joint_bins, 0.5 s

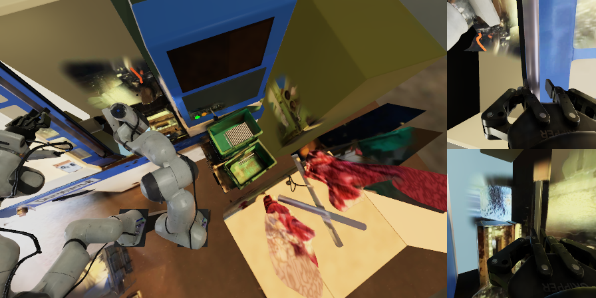R joints -20 34 55 -102 -36 151 113, 659 176 264, 38 35 -86, 79 35 50, 12. L joints -1 -49 11 -146 6 168 1, 484 313 628, 94 9 -34, -9 100 0, 38. Camera 157 -420 1206, 28 0 -96, 0 -100 0

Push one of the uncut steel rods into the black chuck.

154 130 112 139 112 132 150 0 128 128 128 128 128 128 128 110
